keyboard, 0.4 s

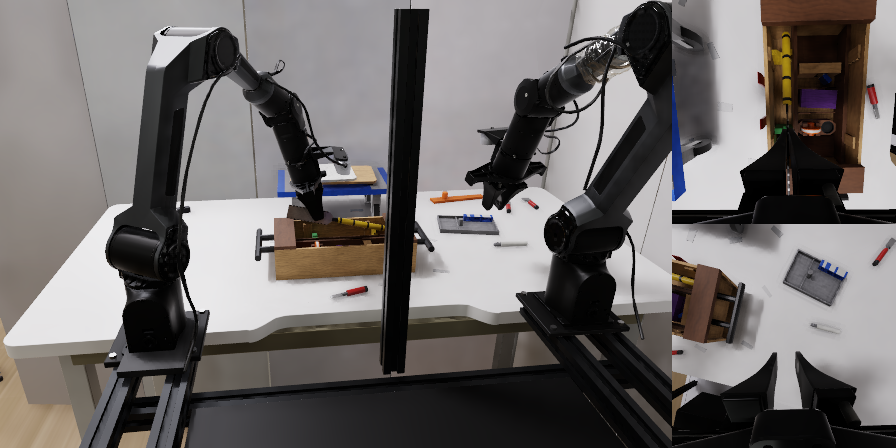R 298 345 886, -13 94 31, 93 1 38, 22. L -36 387 933, 28 96 2, 11 -1 -99, 2. Camera 475, 0 40 92, 100 0 0

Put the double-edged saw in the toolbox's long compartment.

L> d10 f1 w1 x2
